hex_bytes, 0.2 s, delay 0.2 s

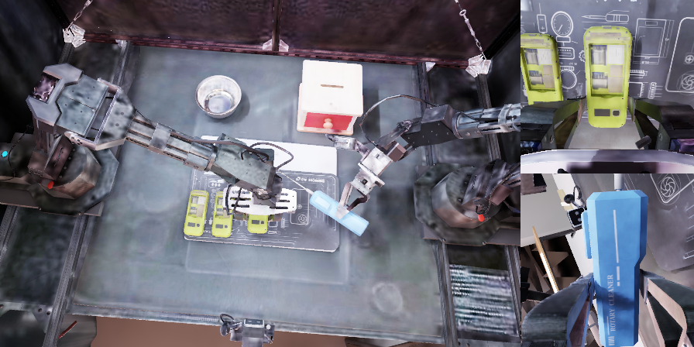R 189 758 211, -62 49 -62, 37 87 32, 35. L 9 816 214, -2 100 0, 100 2 -4, 46. Camera 865, 2 93 37, 100 -2 0

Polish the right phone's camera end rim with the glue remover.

800800800800800800FFF9B76BA7DB8108062F3FAD
